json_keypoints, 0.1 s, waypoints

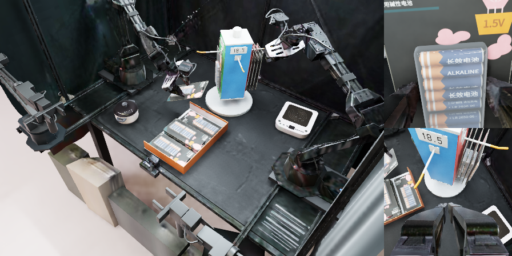R 131 -190 355, 23 55 -81, 92 -40 -1, 0. L -19 94 161, 33 -45 -83, -93 -27 -23, 50. Camera -758 -557 963, 53 44 -73, 64 -77 0
{"right": {"points": [103.7, -255.3, 451.3, 121.8, -185.9, 354.6, 140.2, -193.8, 354.4]}, "left": {"points": [-59.5, 148.1, 260.0, -52.0, 84.5, 152.8, 13.2, 103.4, 168.7]}}

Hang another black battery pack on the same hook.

{"right": {"points": [101.9, -254.2, 450.8, 121.2, -185.2, 354.0, 139.4, -193.4, 353.9]}, "left": {"points": [-69.7, 190.7, 260.6, -41.5, 107.3, 174.3, 8.8, 130.0, 187.3]}}
